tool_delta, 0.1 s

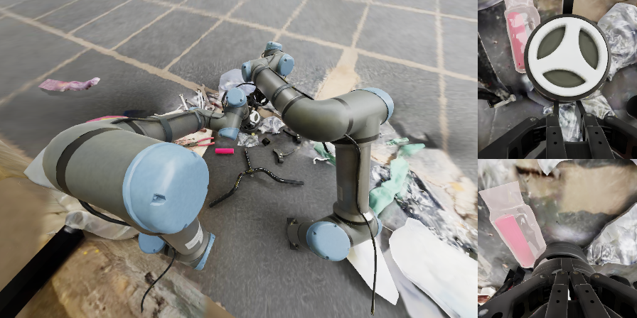R 97 656 632, -19 92 -34, 89 2 -46, 1. L 27 665 503, 16 95 28, 89 -1 -46, 24. Camera 747, -2 92 40, 100 2 0

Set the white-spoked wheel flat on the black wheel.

R498495505498499497499 L502498496501502497499
